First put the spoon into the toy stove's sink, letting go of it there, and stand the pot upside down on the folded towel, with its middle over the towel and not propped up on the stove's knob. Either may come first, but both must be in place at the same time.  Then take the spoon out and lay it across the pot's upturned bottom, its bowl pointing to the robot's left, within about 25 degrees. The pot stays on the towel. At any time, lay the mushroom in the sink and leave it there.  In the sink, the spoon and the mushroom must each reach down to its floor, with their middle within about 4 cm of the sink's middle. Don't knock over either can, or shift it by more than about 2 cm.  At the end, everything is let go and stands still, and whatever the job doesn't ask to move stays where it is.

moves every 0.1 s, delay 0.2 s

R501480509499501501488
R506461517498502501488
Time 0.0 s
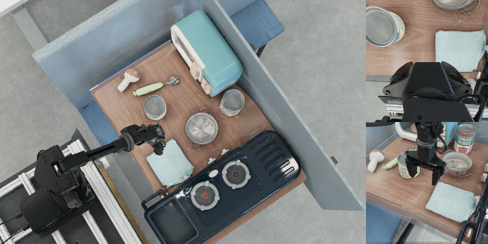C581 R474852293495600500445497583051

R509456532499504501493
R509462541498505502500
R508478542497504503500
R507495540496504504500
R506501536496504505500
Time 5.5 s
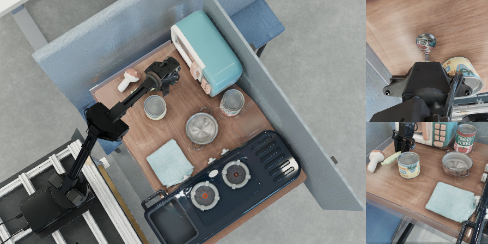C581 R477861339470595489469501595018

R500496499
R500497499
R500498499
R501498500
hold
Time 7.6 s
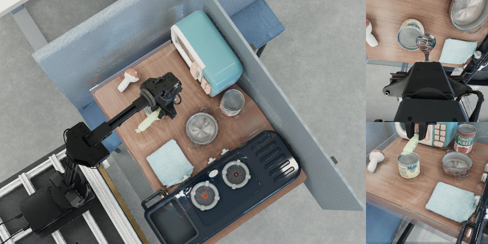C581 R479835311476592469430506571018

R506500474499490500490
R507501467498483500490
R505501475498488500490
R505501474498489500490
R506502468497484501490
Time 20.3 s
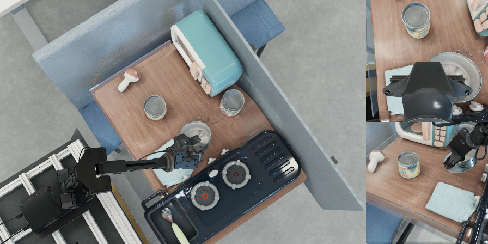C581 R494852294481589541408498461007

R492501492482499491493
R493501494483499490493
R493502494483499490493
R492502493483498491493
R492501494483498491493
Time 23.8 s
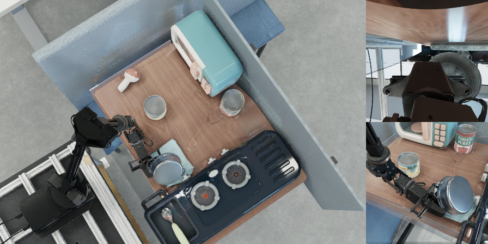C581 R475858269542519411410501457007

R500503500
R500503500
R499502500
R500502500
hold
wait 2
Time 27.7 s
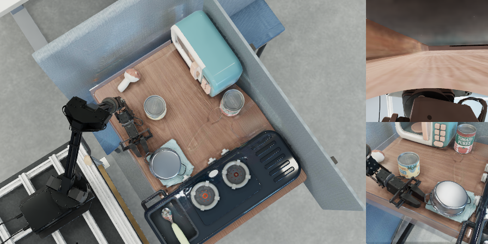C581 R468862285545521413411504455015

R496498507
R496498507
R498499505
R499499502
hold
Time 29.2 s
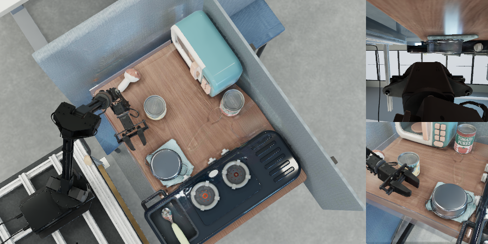C581 R466852288545523414411501454033

R516492466513500506500
R515493468512500505500
R514496467514500506500
R515498466515500507500
R512498472512501504500
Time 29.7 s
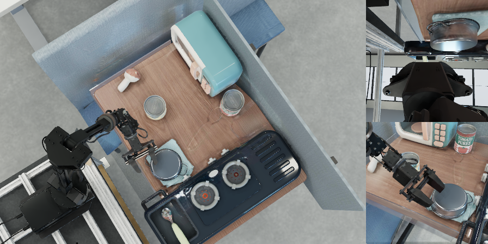C581 R473848273542545421412499453042

R512498471512501504500
R514500468514499507500
R511499471511501504500
R510499470511503504500
R512501468514500506500
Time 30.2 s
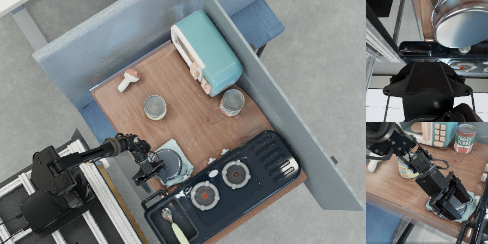C581 R479848259536566434413498451042

R510499472512502503500
R511498471511503503500
R515498470514501506500
R512498472511503503500
R511498472510503502500
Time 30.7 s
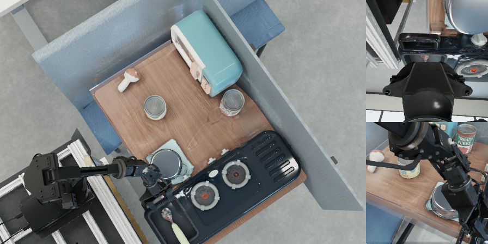C581 R483850249528580447415495447042

R510501475511500504500
R512499474510502503500
R508499480506502501500
R506502484504502501500
R505505487503501501500
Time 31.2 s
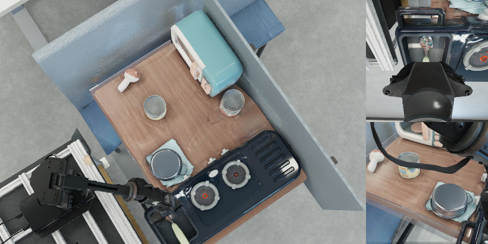C581 R489849237520592466415499447042

R505506488503501501500
R503505490503501501500
R503503491
R503503491501501500500
R503504492502501501500
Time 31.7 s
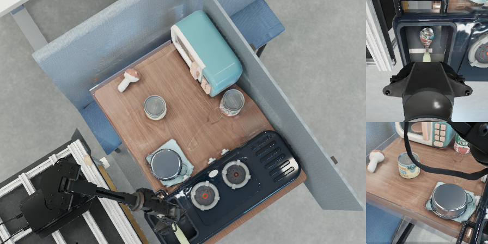C581 R491851233517594471415499447042

R503504491
R501502493
R501500496
R501499498
R501499498
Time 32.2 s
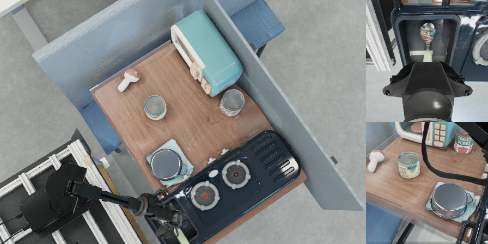C581 R492853230516595473415499447042

R501499498
R501500498
R501499498
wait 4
R501512497
R504523493
R504526493
R502522495
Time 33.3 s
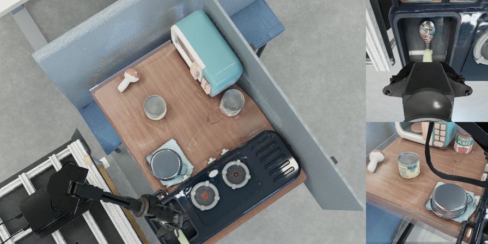C581 R493855229516595473415500448042

R501511496500500500460
R500503499500500500460
R501500500500500499472
R501500500500500499480
R501500500500500499480
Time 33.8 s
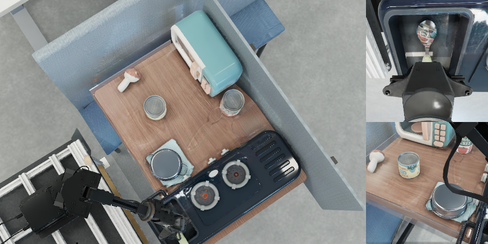C581 R494862228515595474415499447020

R501499499500501499480
R501486499
R500472500
R501464500
R501460499
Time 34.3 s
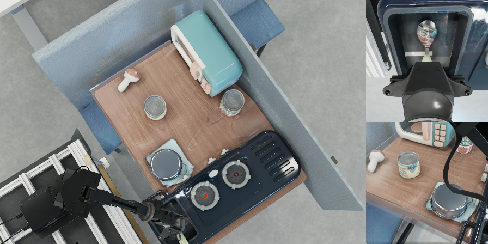C581 R494860227515595474415499447020

R501476499
R500490500
R499498501
R498499501
R498499501
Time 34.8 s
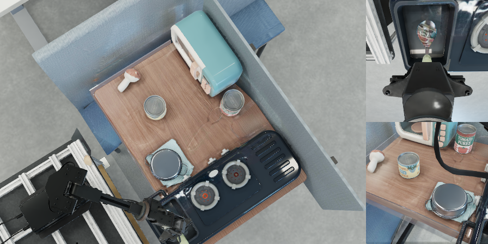C581 R495849227517595473415501448020

R498499501
hold
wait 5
R497496515502500502490
R494490528504500503490
R494486535504499502490
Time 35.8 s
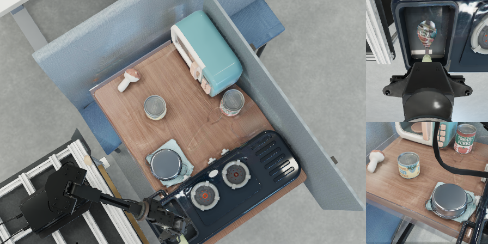C581 R494848227515595474415500448020

R497492526
R497496526503499501490
R493499533505501503490
R492498540506500504490
R495500527504499502490
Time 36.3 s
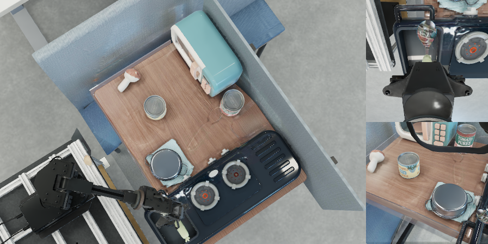C581 R492843239513597480415500447020

R495501526503499502490
R492502532505500504490
R491502540506499505490
R495502527503499503490
R494504526503500503490
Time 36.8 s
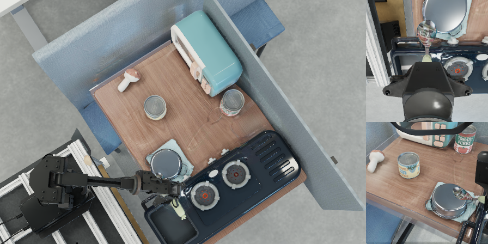C581 R489843254508599488415500447020

R492507533505501503490
R492508539506499504490
R493507525503499503490
R494513520501500503490
R495519521502500502490
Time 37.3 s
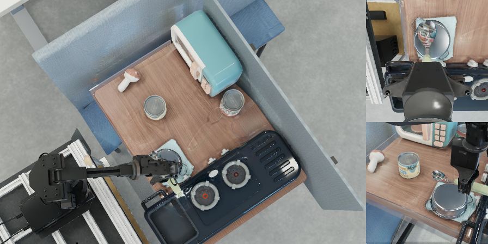C581 R487844268504600496415501447020

R494522522502499503490
R496516516
R498515509
R499517504
R499516502
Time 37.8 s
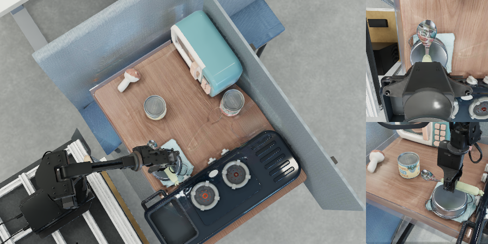C581 R484849276500600498416499446020

R498514502
R499511502
R499510502
R499511501
R500511502
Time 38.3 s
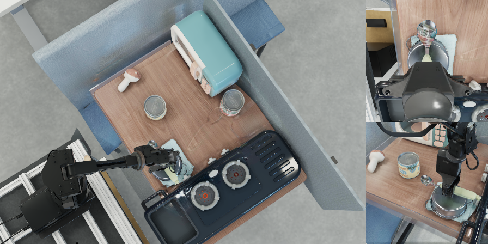C581 R484855277500600499416499445020

R499511502
R499508502500501500524
R499505501500501500524
R499504502501501500520
R499504502
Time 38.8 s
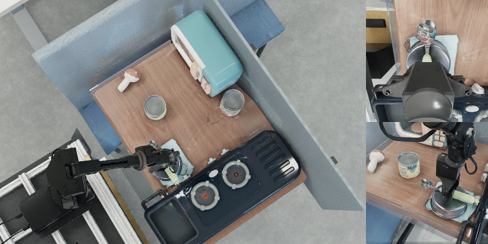C581 R484858277500600499416499446024

R499504501
R499504501
R499503501
hold
hold
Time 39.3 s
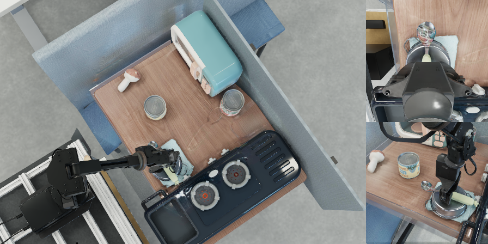C581 R484858277500600499416499446043

hold
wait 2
R499480503500502500490
R497461506500503500490
R490463516500507501494
R489472527500511499500
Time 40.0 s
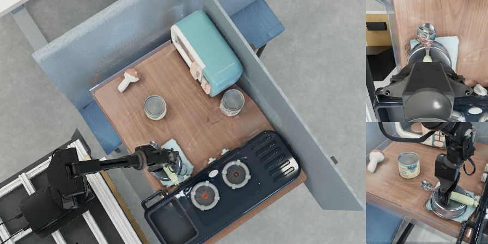C581 R483856278497600499414497449037

R485483528500509501500
R484487529500511502500
R483489531500515502500
R488493522500509502500
R488495521500509502500
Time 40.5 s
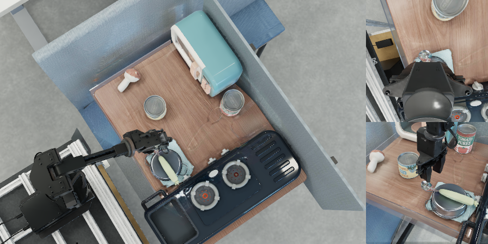C581 R477847290496600499405496471034

R485496526500516503500
R482496531501517503500
R482496532501517503500
R482498531500517503500
R481498531500517504500
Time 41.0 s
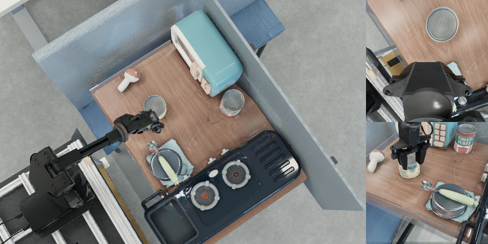C581 R470845302493600502400493499034

R481498531500517504500
R481498531499517504500
R481500531500517504500
R480502532500516504500
R481507532500515503500
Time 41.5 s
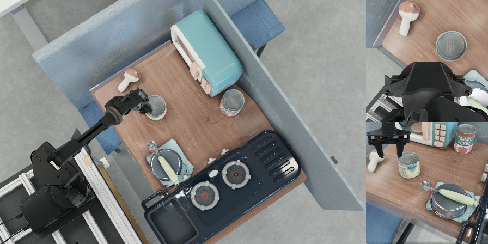C581 R462844316490599505406489531034

R484510529500512502500
R487510524500509502500
R491506517501505501500
R495506512501503500500
R496508510501504500500
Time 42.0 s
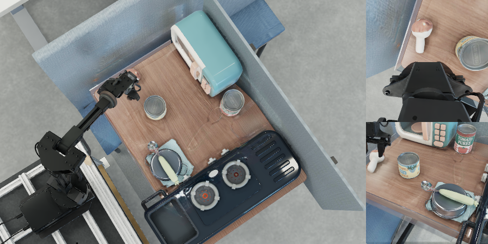C581 R453849330485599507418484555034

R496509509500503501500
R497508508500502501500
R498506507
R498504507501502500500
R498504506
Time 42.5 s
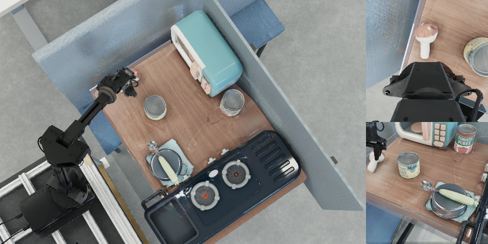C581 R451853333485599507422483560034

R498505506501502500500
R499503506
R500501504
R501499503
R501499502
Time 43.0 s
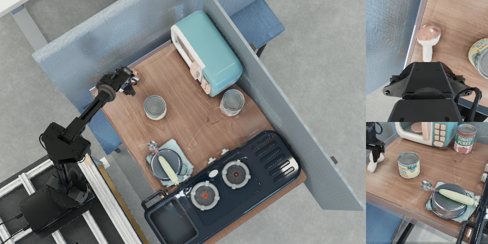C581 R450856335485598508423483562034

R501498503
R501498503
R501498502
R501498502
hold
hold
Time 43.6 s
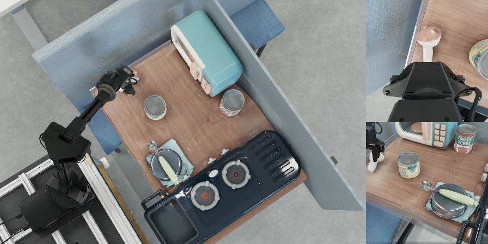C581 R450855336485598508423483562034

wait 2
R500512499
R500523500
R500526498
R498524497
R498520497
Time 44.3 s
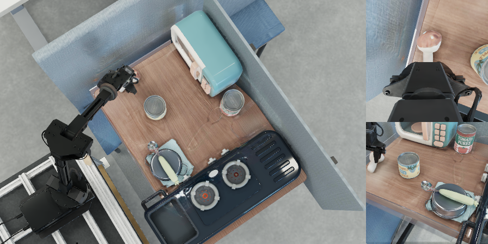C581 R451858338486598511424482563034

R499518497
R499511497499498500465
R498505497499499500465
R499502498500499500480
R499501498499499500488
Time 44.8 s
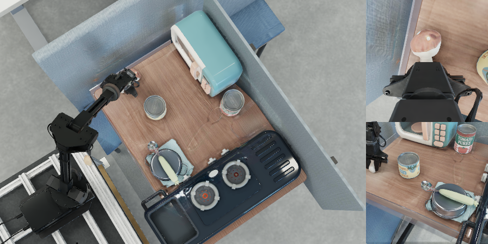C581 R451867337486598510425482564016

R499501498499499500488
R500501498500499500488
R499486498
R500470499
R500462499
R501459500
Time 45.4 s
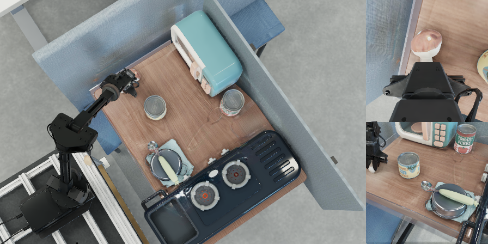C581 R450865337485598510425482563012

R503473501
R502488501
R501497499
R501498499
R501499499
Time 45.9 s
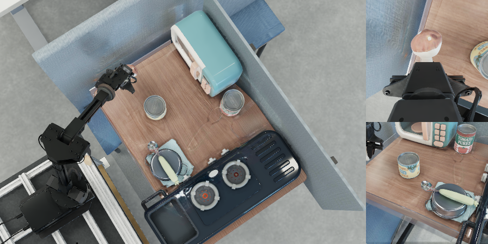C581 R450854337485598511424481562012

R501498498
hold
hold
hold
hold
R506495487499496499490
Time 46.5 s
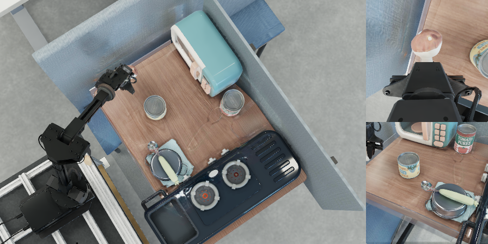C581 R450854337485598510424482563012

R511491473498492499490
R513488467499490499490
R511494476499496499490
R510494477499495499490
R511493470498491499490
R513491464498491499490
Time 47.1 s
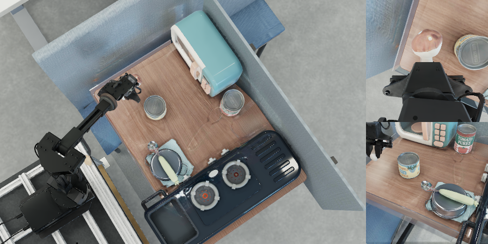C581 R454849327486599508418484554012

R510494476499496500490
R509496476498495500490
R511497469498490499490
R514496462497490499490
R509497475498494499490
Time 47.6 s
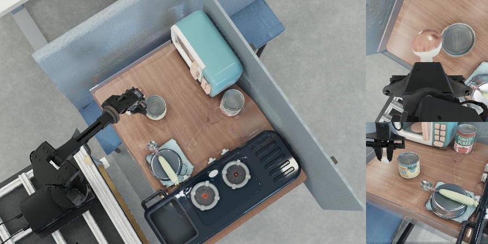C581 R459846315487599503410487543012

R509499476499493499490
R510500470498489499490
R513500462497490499490
R509500475498494500490
R508501475498493500490
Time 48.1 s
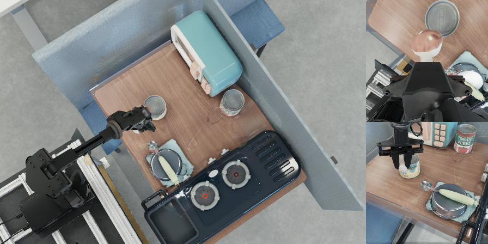C581 R465844300490599498404491527012

R511501470498489499490
R513502462497489499490
R508502475499494499490
R508502476499494499490
R511501470498489499490
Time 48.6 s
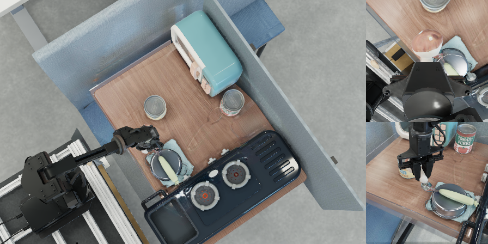C581 R470844287492599492401493512012

R514501463497489498490
R509501476499494498490
R509502476499493498490
R512502470498488498490
R514502463498489498490
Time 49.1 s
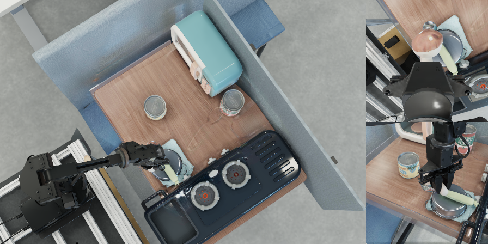C581 R475844274495599488400495497012

R509502476499494499490
R509502476499494499490
R513503470498489498490
R515503463497488498490
R510502475498494498490
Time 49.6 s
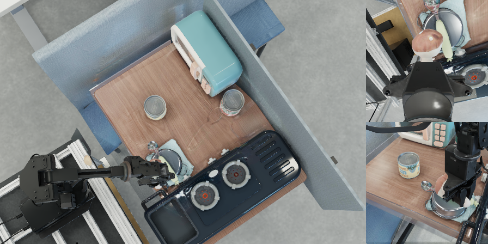C581 R480844261500599485402497479012

R510502476499494498490
R514502470498489498490
R515502463497489498490
R510502475499493498490
R510504476499493498490
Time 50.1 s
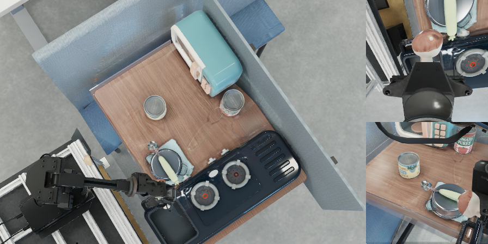C581 R486844247505598482407498462012

R513507470498489498490
R513508467498490498490
R508518477499494499490
R505524488
R502525494
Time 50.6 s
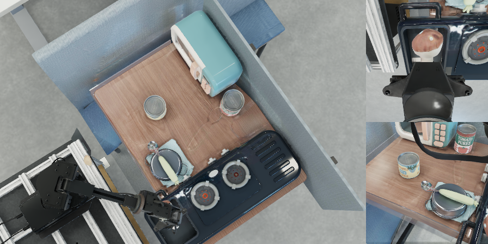C581 R491846234511597479415499448012

R500521497
R499519499
R498516500
R498514500
R499510499
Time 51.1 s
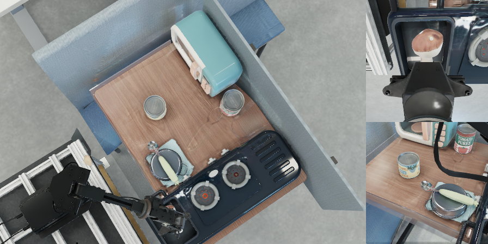C581 R493854231513597480415501447012

R499510500
R499510500
R499511500
R499510500
R499508500500499500526
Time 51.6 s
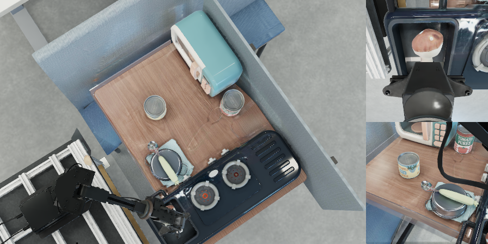C581 R493858231513597480416500446012

R499505500500499500526
R499504500500499500520
R499503500
R499504500
R499504500
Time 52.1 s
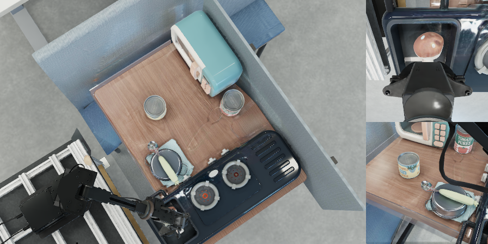C581 R493859231513597480416500446036

R499502500
hold
hold
hold
hold
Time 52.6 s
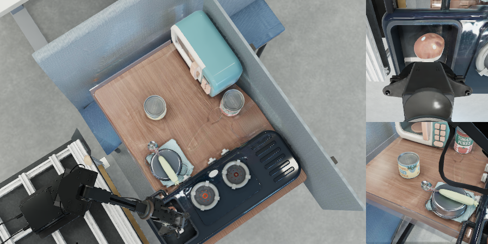C581 R493860231513597480416500446036

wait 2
R498484504
R496468507
R501459516500500499514
R507458522500500499514
R516462531500499499508
R521464536
R514479525
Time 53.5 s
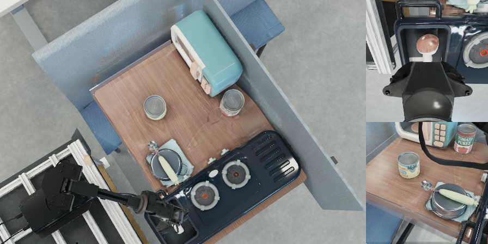C581 R492849235511597479416498446049

R505491512
R500497503
R500497501
R499497501
R499497501
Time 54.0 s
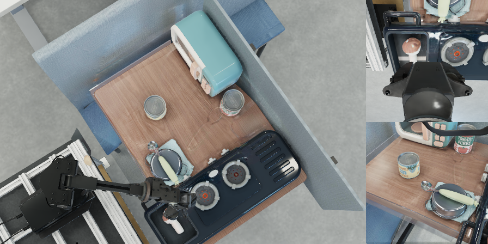C581 R497841244513597480417500445050

R500498501
hold
hold
hold
hold
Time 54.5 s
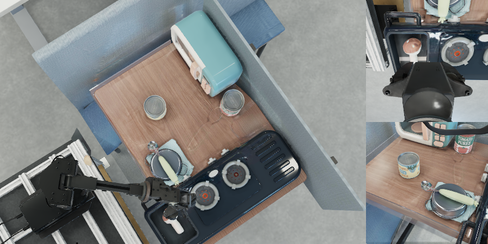C581 R497841244512597480416499445050

hold
hold
hold
hold
hold
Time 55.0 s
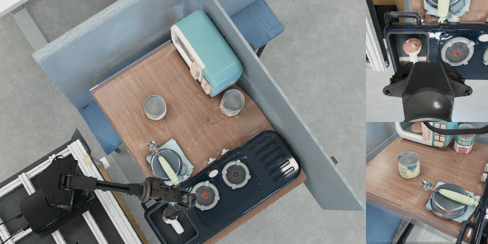C581 R497840244513597480416499445050

hold
hold
hold
hold
